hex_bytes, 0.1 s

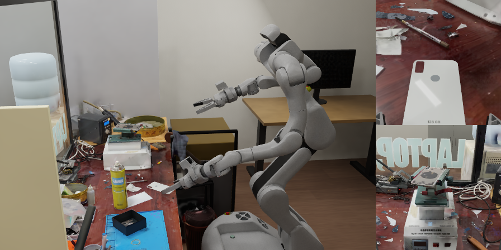R 49 630 2001, -93 37 -9, -11 -2 99, 119. L -91 930 1633, -70 58 43, 52 0 85, 98. Camera 949, 0 34 94, 100 0 0

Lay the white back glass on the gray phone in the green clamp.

80080080080080080002B7E180480B7F18098053D4
